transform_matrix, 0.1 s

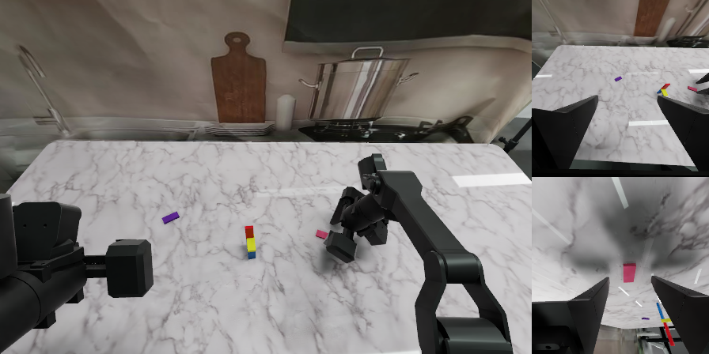R 524 -172 30, 17 39 -91, -92 40 0, 60. L 352 222 273, 75 1 -66, 2 -100 1, 85. Camera 165 -6 621, 68 -1 -73, -1 -100 0
right matrix: -0.363 -0.917 0.167 0.524 -0.830 0.400 0.389 -0.172 -0.423 0.002 -0.906 0.030; gripper: 0.060
left matrix: 0.658 0.016 0.753 0.352 0.015 -1.000 0.008 0.222 0.753 0.006 -0.658 0.273; gripper: 0.085

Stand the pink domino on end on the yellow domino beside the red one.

right matrix: -0.361 -0.917 0.167 0.524 -0.831 0.398 0.389 -0.171 -0.424 0.001 -0.906 0.027; gripper: 0.054
